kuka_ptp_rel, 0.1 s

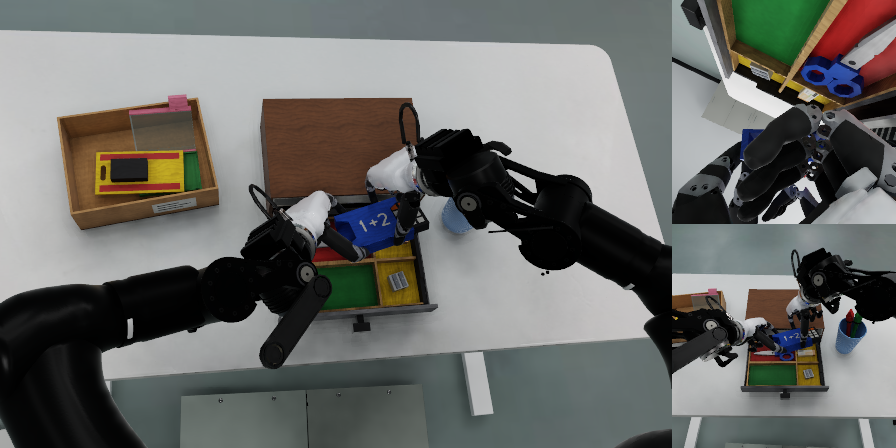R joints 85 -3 9 58 -65 51 -38, 433 -16 127, -42 22 -88, 89 26 -37, 65, tips -45 109 188, -42 190 201, -49 123 148, -68 130 138, -87 137 128. L joints -76 25 6 -95 22 29 36, 416 32 120, 4 -87 -48, 88 26 -40, 66, tips 35 97 188, 36 195 198, 43 125 148, 65 130 140, 85 134 133. Camera 136 203 911, 34 -17 -92, -4 -99 17

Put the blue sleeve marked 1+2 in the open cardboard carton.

R: GRIP(27.6)
L: GRIP(21.3)
